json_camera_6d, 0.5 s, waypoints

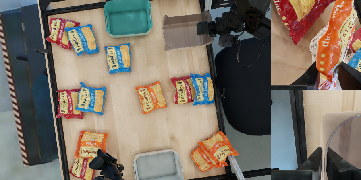R 306 -235 715, -13 1 99, -98 12 -13, 2. L -144 261 730, -51 -52 69, -48 -49 -73, 19. Camera 799, 0 -2 -100
{"right": {"position": [0.306, -0.235, 0.715], "rotation": [0.117, 0.993, 0.002, -0.985, 0.117, -0.127], "gripper": 0.002}, "left": {"position": [-0.144, 0.261, 0.730], "rotation": [-0.712, 0.702, 0.000, -0.481, -0.488, -0.728], "gripper": 0.019}}

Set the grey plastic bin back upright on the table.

{"right": {"position": [0.304, -0.232, 0.687], "rotation": [0.118, 0.993, -0.020, -0.988, 0.115, -0.104], "gripper": 0.000}, "left": {"position": [-0.151, 0.255, 0.701], "rotation": [-0.711, 0.703, 0.000, -0.472, -0.477, -0.741], "gripper": 0.014}}
